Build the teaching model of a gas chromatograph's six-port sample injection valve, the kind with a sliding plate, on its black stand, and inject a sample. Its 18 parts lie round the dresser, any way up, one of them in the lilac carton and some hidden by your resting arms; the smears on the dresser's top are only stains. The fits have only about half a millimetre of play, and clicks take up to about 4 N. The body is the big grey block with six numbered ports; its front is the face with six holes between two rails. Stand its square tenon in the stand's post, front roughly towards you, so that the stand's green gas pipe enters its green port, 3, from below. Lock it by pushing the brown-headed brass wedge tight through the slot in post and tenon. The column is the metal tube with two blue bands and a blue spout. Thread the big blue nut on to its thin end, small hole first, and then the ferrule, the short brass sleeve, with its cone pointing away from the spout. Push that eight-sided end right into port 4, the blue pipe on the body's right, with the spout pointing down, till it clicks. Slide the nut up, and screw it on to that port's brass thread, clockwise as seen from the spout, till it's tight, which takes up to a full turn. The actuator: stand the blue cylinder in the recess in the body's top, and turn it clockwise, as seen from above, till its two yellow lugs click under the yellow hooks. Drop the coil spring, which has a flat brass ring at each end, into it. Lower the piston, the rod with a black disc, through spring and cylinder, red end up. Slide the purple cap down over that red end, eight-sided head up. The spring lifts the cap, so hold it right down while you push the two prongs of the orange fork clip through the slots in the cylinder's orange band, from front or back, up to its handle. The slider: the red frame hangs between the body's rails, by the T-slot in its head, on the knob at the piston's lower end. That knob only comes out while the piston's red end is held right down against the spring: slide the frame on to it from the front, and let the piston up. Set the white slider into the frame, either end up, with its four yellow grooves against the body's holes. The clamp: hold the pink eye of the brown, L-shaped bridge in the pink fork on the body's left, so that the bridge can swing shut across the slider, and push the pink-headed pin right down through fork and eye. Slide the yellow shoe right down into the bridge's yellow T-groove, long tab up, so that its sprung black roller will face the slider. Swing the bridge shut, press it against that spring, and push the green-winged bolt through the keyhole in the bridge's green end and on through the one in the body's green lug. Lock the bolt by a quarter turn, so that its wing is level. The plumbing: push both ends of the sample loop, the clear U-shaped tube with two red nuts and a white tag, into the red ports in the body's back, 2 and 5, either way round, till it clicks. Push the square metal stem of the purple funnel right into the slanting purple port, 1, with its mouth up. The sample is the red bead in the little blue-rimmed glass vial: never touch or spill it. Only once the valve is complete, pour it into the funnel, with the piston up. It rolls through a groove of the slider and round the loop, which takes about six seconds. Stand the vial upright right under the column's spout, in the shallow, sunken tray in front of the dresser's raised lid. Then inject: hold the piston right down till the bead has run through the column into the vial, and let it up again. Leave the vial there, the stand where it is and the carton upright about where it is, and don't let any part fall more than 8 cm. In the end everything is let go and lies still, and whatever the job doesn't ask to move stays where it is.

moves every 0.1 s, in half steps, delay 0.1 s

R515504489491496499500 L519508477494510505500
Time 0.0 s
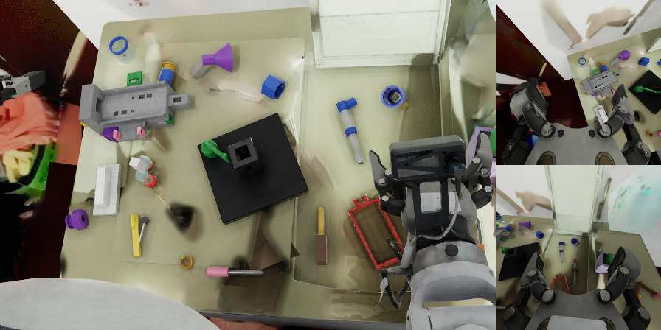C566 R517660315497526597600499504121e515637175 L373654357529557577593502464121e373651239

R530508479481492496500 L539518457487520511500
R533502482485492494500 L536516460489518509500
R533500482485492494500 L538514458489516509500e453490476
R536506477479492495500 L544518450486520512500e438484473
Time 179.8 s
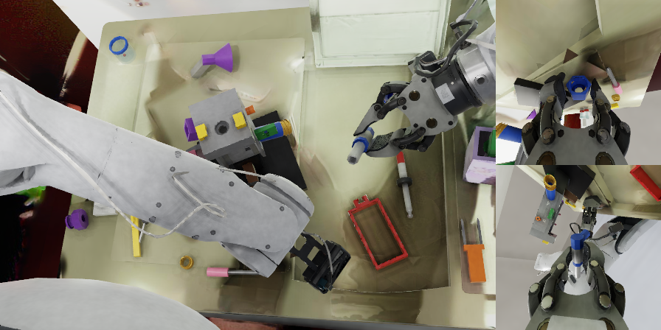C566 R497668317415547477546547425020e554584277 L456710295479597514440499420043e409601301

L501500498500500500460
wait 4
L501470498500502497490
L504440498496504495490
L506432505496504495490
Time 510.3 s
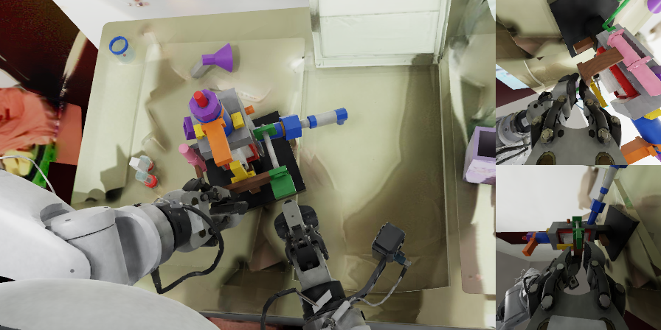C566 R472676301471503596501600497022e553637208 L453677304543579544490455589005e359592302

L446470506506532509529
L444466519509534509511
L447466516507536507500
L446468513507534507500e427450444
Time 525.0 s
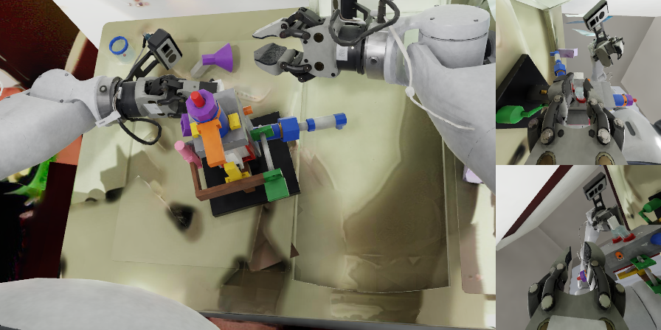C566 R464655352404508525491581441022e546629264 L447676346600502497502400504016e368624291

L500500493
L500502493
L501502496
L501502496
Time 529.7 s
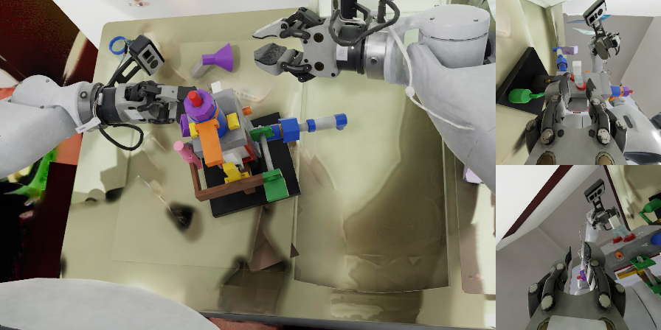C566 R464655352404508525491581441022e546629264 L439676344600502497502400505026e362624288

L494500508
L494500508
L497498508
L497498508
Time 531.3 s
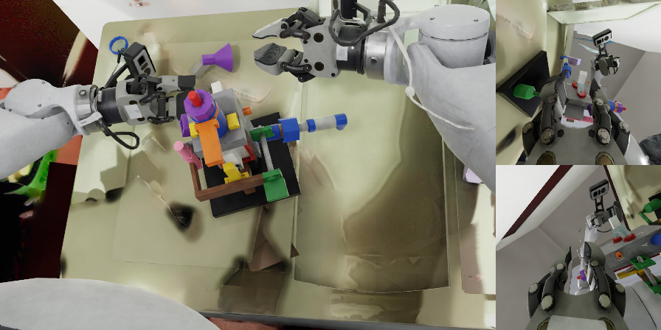C566 R464655352404508525491581441022e546629264 L438680350598514513510404527040e352620286

L490508525473476513500
L490508525473476513500
L491508526475478514500
L491508526475478514500
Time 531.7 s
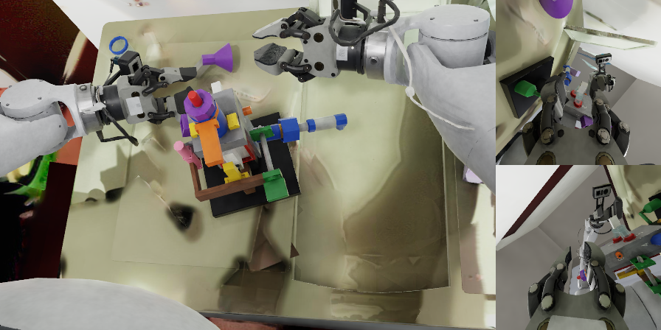C566 R464655352404508525491581441022e546629264 L437683354593527525513413547040e346616285

L490506527476476512500e483494490
L490506527475476514500e485496489
L490506527475476514500
L490504527476476512500
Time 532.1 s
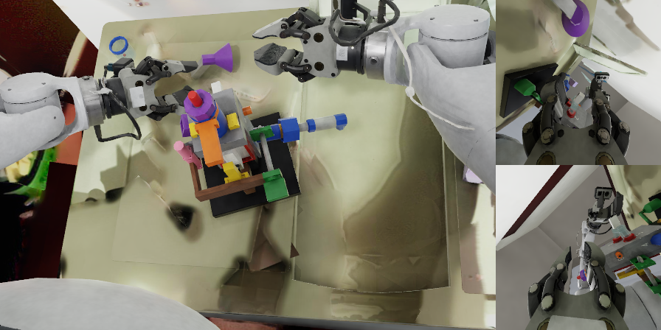C566 R464655352404508525491581441022e546629264 L435685358584543532512426566040e344614284

L490506527475476514500
L490506527475476514500
L493504530475476514500
L494504528475478514500
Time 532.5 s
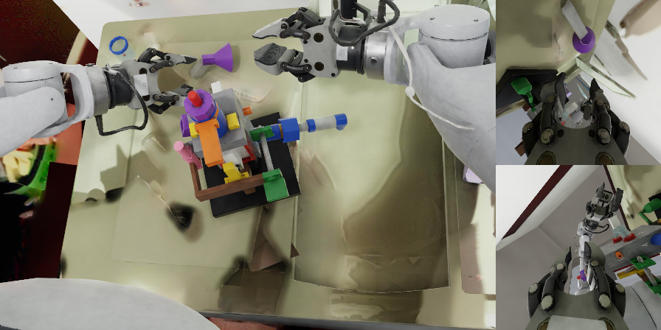C566 R464655352404508525491581441022e546629264 L434688363573558536507441581040e344613285

L494504528476478512500
L492506529475476514500
L489508529474476516500
L491504530475476514500
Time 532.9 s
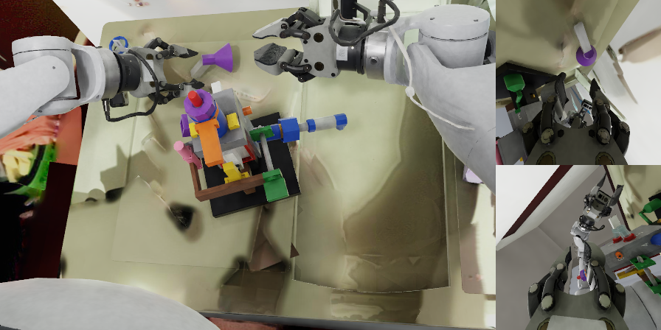C566 R464655352404508525491581441022e546629264 L433691366561572534498459591040e348613289

L491506530475476514500e537510517
L489508529475476514500e543510519
L493504520487484508500
L493502517489488509500
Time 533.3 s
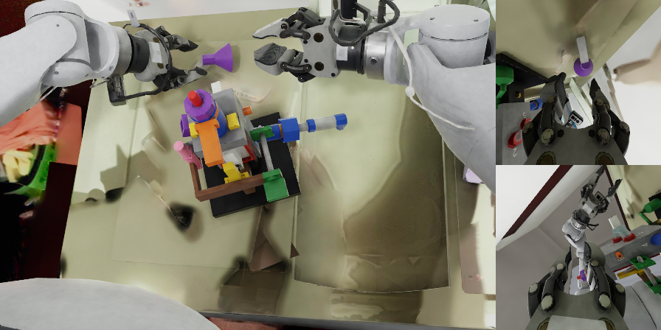C566 R464655352404508525491581441022e546629264 L432693371549582528487475596040e356614293

L487506518483484510500
L492502521484484508500
L490504520486486509500
L490504517484486508500
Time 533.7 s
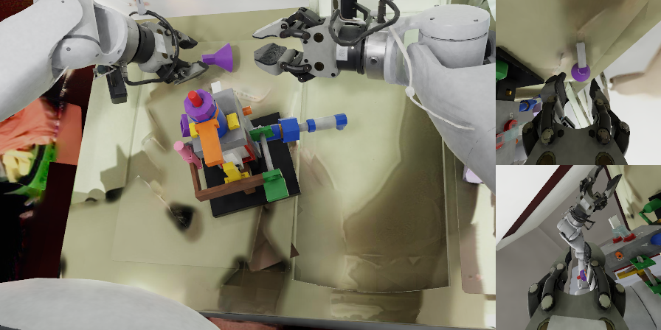C566 R464655352404508525491581441022e546629264 L431694373541588523479485596040e362614296

L492502519484484508500
L491502516490488507500
L495498511496496505500
L491498506
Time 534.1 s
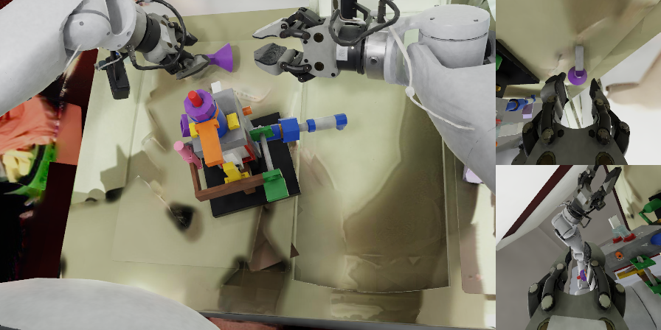C566 R464655352404508525491581441022e546629264 L431695375536592518472492596040e369613298

L490498503
L492500501
L493500503
L493500503
L492500501
L490500503
L490500503
L490500503
L490500503
L490500503
L490500503
L493500503
hold
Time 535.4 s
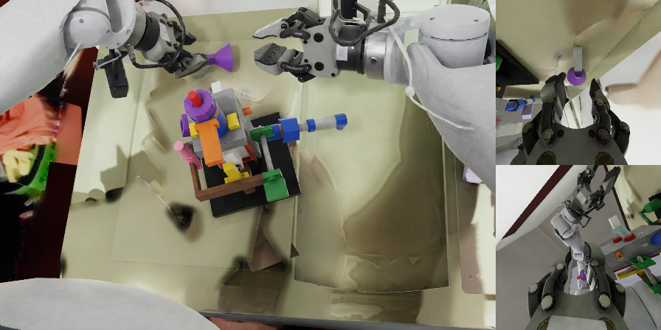C566 R464655352404508525491581441022e546629264 L430695376535592518472492596040e370613299

hold
hold
L506512502
L510522503
L513524502
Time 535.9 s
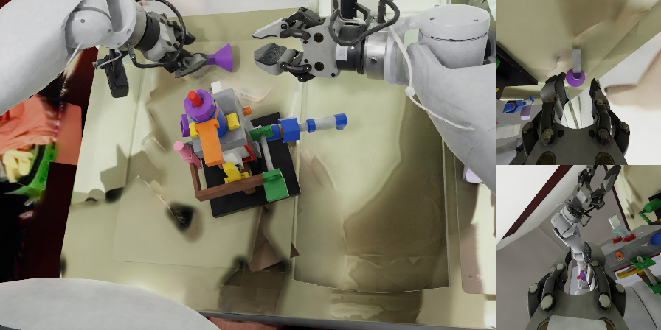C566 R464655352404508525491581441022e546629264 L430696376535592518471492595040e371613299

L507516500
L506514499
L507514500
L508516499
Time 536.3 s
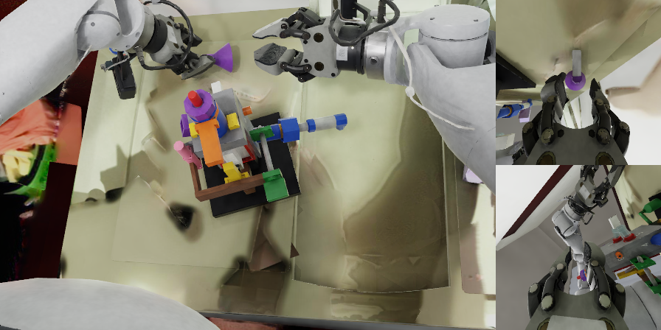C566 R464655352404508525491581441022e546629264 L432699377535592518471492595040e374614299

L507516500
L506516499
L506514499
L504508498
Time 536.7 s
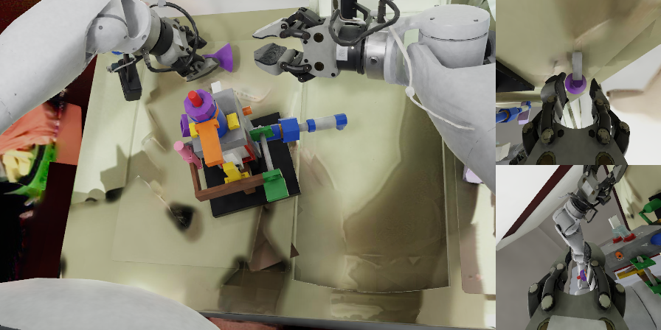C566 R464655352404508525491581441022e546629264 L433702377535592518471492595040e378614299

L501504498
hold
hold
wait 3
L501500498500500500460
